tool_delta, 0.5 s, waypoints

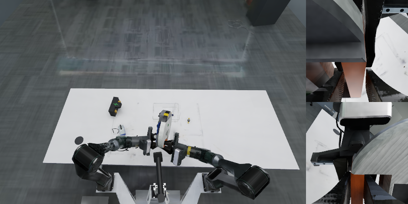R 31 851 264, -94 14 31, 13 -68 72, 13. L 28 881 293, 95 28 11, -12 68 -72, 26. Camera 1059, -2 85 53, 100 2 0

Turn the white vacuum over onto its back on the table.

R500500500500500500487 L499501501500500500474
